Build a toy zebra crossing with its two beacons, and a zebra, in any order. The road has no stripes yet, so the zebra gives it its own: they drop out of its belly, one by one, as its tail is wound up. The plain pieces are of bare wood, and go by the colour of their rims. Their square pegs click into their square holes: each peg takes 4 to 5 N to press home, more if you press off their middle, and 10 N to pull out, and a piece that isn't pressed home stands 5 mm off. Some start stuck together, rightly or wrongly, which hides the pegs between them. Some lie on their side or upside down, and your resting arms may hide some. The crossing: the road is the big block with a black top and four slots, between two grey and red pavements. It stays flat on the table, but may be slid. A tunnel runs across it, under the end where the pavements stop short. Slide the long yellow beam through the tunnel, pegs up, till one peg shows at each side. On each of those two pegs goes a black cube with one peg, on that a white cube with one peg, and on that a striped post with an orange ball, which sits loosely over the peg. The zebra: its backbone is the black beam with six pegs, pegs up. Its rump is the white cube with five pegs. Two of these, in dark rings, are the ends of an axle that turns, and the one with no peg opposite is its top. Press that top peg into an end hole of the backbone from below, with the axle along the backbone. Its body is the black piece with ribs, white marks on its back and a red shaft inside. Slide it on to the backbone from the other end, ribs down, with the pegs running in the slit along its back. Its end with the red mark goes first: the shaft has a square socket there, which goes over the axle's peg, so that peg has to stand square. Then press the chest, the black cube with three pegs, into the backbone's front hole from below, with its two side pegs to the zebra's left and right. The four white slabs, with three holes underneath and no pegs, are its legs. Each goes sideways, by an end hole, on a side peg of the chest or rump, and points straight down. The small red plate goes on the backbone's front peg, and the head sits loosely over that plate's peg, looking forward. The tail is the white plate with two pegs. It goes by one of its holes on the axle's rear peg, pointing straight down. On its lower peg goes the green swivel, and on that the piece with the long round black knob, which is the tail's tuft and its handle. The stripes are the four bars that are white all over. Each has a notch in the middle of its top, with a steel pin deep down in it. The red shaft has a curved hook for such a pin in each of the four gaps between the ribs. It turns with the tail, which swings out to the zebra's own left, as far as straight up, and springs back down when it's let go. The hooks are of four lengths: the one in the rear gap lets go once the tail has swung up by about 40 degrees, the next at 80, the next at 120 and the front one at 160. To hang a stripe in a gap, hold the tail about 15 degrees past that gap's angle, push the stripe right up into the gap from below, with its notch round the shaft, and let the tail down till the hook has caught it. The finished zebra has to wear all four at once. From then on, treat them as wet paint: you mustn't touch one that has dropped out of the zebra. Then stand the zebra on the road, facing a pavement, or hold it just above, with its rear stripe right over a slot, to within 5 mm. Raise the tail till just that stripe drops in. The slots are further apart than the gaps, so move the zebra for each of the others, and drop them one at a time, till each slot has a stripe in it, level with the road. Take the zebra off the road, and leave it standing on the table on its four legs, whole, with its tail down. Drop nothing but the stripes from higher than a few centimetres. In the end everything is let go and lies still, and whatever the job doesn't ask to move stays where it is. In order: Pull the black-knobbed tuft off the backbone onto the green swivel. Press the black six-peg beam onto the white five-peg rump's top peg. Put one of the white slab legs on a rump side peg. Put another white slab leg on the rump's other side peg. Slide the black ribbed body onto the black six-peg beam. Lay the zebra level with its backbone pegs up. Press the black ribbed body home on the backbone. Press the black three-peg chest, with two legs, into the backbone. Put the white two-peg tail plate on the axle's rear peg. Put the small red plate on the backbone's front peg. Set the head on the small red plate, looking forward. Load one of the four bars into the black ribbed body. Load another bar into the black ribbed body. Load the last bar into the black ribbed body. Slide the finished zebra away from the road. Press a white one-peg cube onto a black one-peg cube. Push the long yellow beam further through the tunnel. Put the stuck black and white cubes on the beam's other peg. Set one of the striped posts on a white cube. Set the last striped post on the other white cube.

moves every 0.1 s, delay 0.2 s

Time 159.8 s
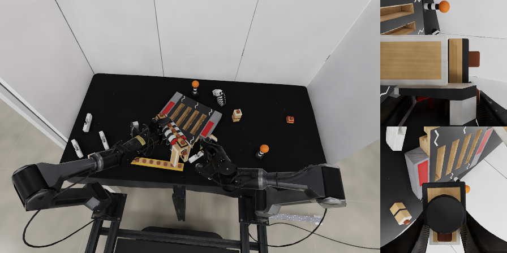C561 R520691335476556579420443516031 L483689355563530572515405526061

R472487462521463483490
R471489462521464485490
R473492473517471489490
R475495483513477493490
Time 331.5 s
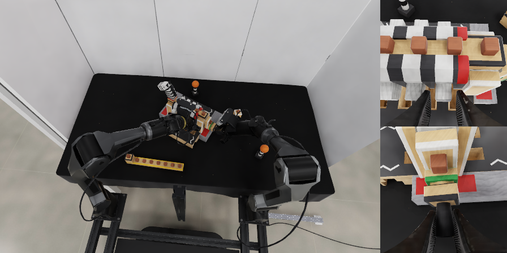C561 R535715365445576534553501585017 L503704368529578555588500453025

L494495486
L496495489
L498496494
L499496496
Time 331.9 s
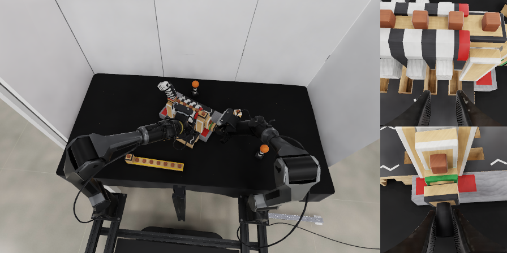C561 R535715365445576534553501585017 L501704363529578555589500454025

L499496498
L499497498
L500497498
L500497498
L500497499
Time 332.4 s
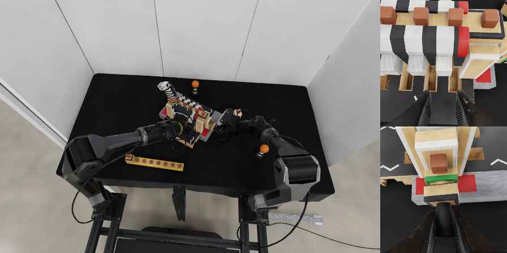C561 R535715365445576533553501585017 L501704363529578555588500453025

L500498499
hold
hold
hold
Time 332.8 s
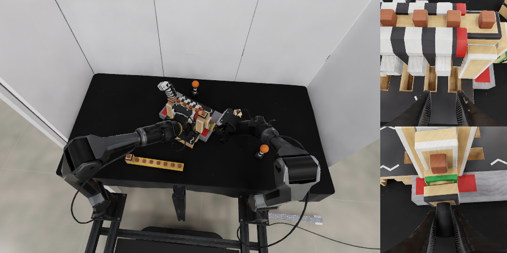C561 R535715365445576533553501585017 L501703363529578556588501453025

hold
L500484511501500499510
L500467522502500498510
L499456541506501497528
L495455553507501496523
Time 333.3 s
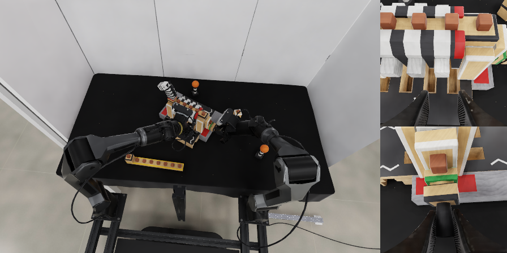C561 R535715365445576533553501585017 L502699365531576557588500452034

L493473547506501497512
L494492536504501499500
L499503520
L502504510
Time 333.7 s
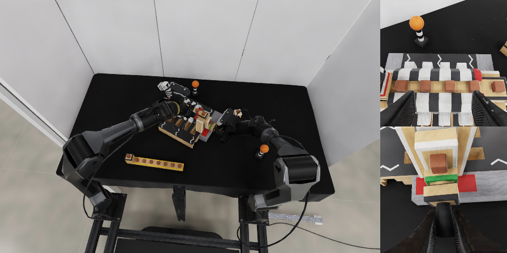C561 R535715365445576533553501585017 L499687380534570562587501451056

L503502505
L503501504
L503501504
L503501504
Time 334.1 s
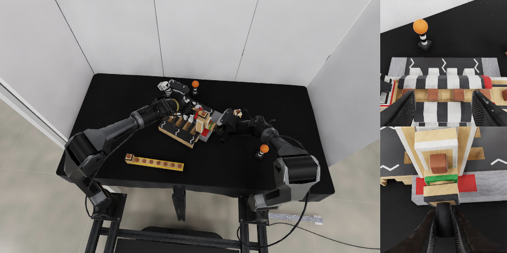C561 R535715365445576533553501585017 L499688381534570563587501451056

L502502503
L501502502
hold
hold
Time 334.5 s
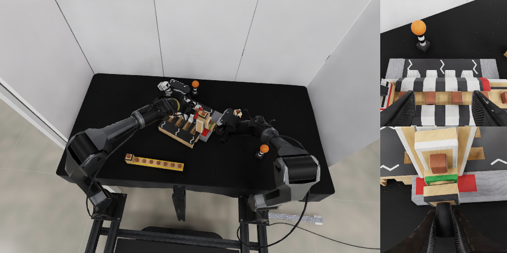C561 R535715365445576533553501585017 L500688382535570562587500451056

hold
hold
hold
hold
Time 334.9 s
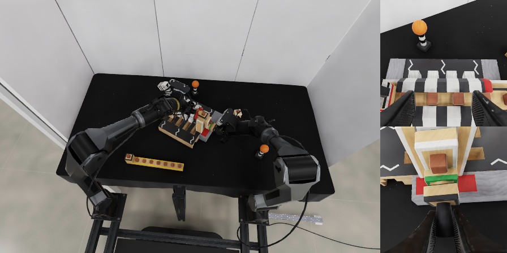C561 R535715365445576533553501585017 L500688383535570562587500451056

L500501500
L501502500
L501506501
L502509502
L502511503
L501513503499500500500
L500513503
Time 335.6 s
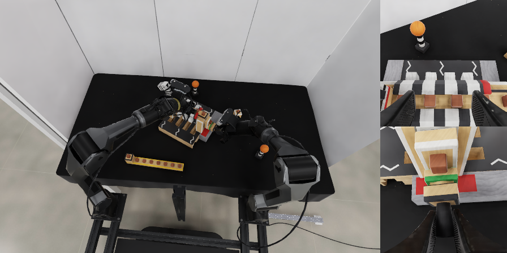C561 R535715365445576533553501585017 L501689383536570562587499450056

L499513503
L499512502
L499512502
L499510502
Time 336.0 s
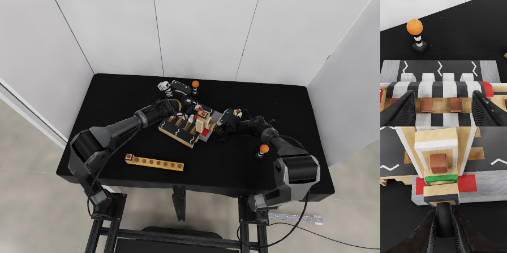C561 R535715365445576533553501585017 L502692384537570562587499450056

L499509501
L498506500
L497505500
L497504500
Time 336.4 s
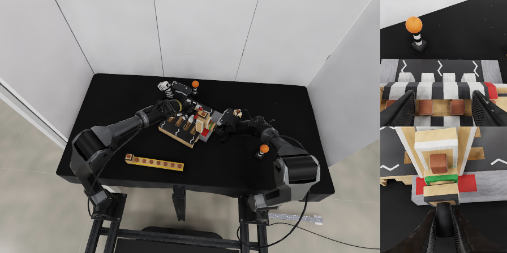C561 R535715365445576533553501585017 L502694385537570562587498450056

L497504500
L497505499499500502460
L498504499499500501460
L499503499500500501460
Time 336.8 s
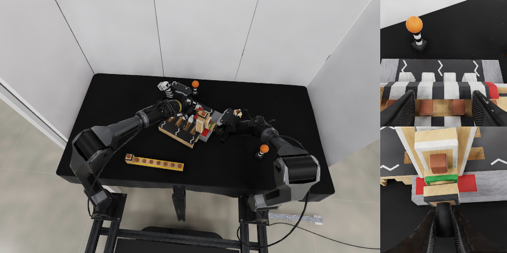C561 R535715365445576533553501585017 L502695385536570562587499451045

L499503499500500501460
L499502499499500501460
L499502499
L499502500
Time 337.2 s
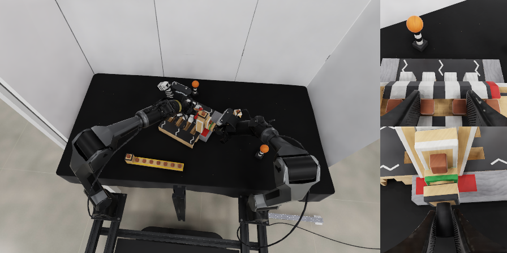C561 R535715365445576533553501585017 L502695385536570562587499451045

L499502500
L499502500
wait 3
L499500500
hold
R500499500 L499498499
L499497499
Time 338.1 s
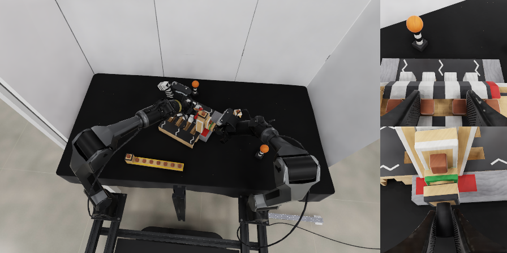C561 R535715365445576533553501585017 L502695385536570562587499450045

R501498499 L501495499
R503498499 L502493499
R505498499 L505493498
R507498498 L507493497
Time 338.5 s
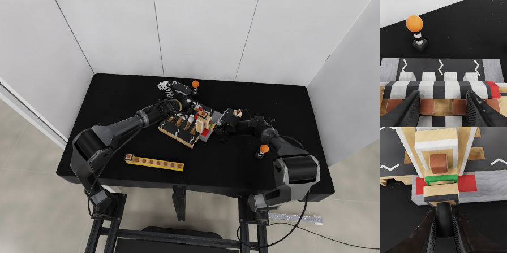C561 R535715365445576533553501585017 L502694385536571561587499451045

R509498497 L509494496
R511498496 L510494496
R511499496 L511495496
R511499496 L511496496
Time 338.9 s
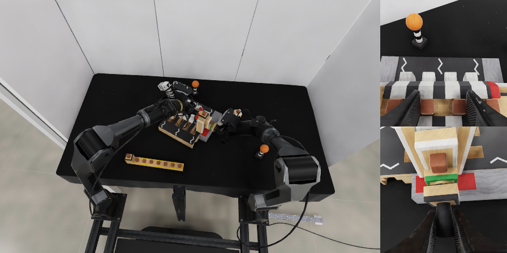C561 R536715364445576533553502585017 L503694384535572561587499452045

R510500497 L510498497
R508500498 L508500497
R506500498 L506501498
R505501499 L505502499
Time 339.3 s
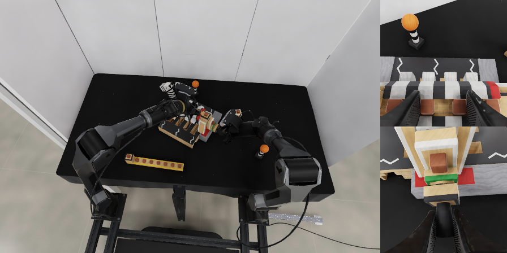C561 R538715364444576533553501585017 L505694384535571561588498452045

R505500499 L505502499
R505500499 L505502499
R505501498 L505502499
R504501499 L504502499
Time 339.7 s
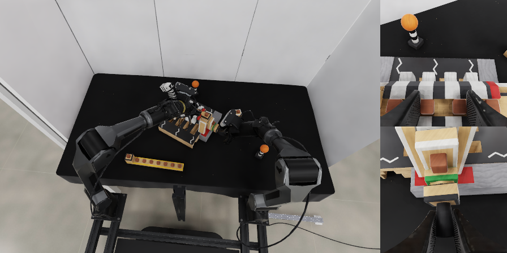C561 R539715364444576533552501585017 L505694384535571561588499452045

R503500499 L504502499
R502500500 L503502499
L502502500
hold
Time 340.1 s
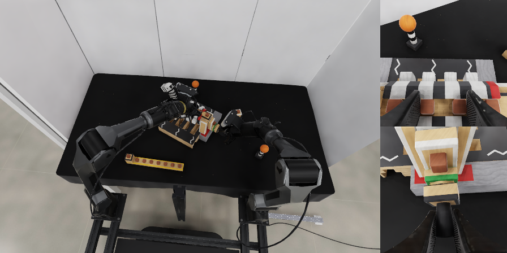C561 R539715363445576533553501585017 L506694383535571561587499451045

hold
hold
R499500498
R498499496
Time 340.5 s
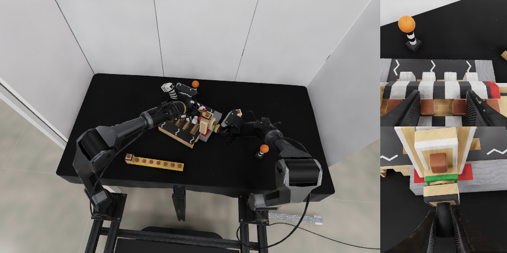C561 R540715363445576533553501585017 L506694383536570562587499451045

R495497491
R492496488
R490492486
R488490485 L498500500
R490489488 L498501500
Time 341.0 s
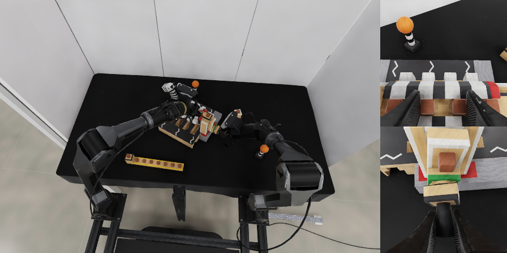C561 R539715360445577534554501584017 L507695383536570562587499450045

R491490491
R493493495
R494495496
R495496497
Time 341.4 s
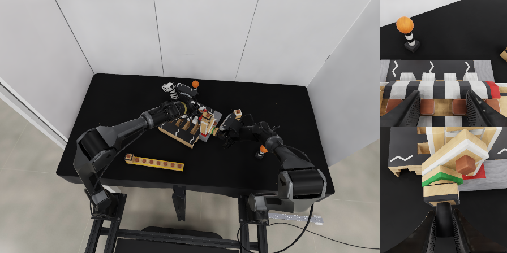C561 R537713357446577534554501584017 L507695383536570562587499450045

R495496498
R495496498
R495496498
R495497498
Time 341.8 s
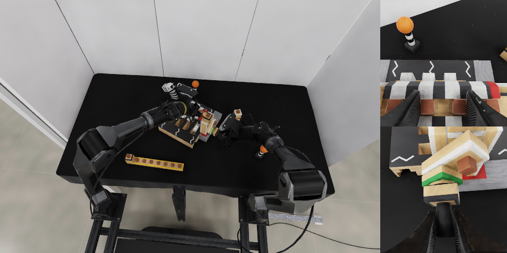C561 R537712357446577534554501584017 L507695383536570562587499450045

R496497499
R497498499
R498498500
R498498500
